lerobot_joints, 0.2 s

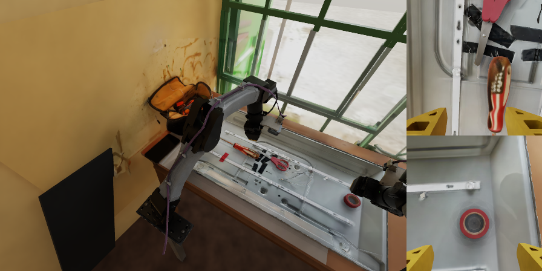R joints -10 90 66 -31 -4 -7, 399 -312 142, 58 -3 -81, -4 -100 1, 66. L joints -14 129 126 -76 12 71, 454 100 132, 11 -24 -96, -99 -8 -10, 45. Camera -119 4 722, 56 36 -75, 54 -84 0
{"right_j1.pos": -10.4, "right_j2.pos": 89.6, "right_j3.pos": 65.9, "right_j4.pos": -31.0, "right_j5.pos": -4.3, "right_j6.pos": -7.4, "right_grip.pos": 71, "left_j1.pos": -14.2, "left_j2.pos": 129.3, "left_j3.pos": 125.5, "left_j4.pos": -76.1, "left_j5.pos": 11.9, "left_j6.pos": 70.5, "left_grip.pos": 48}

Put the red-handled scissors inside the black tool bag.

{"right_j1.pos": -10.4, "right_j2.pos": 89.6, "right_j3.pos": 65.9, "right_j4.pos": -31.0, "right_j5.pos": -4.3, "right_j6.pos": -7.4, "right_grip.pos": 71, "left_j1.pos": -19.0, "left_j2.pos": 133.1, "left_j3.pos": 130.8, "left_j4.pos": -77.6, "left_j5.pos": 14.6, "left_j6.pos": 75.5, "left_grip.pos": 49}
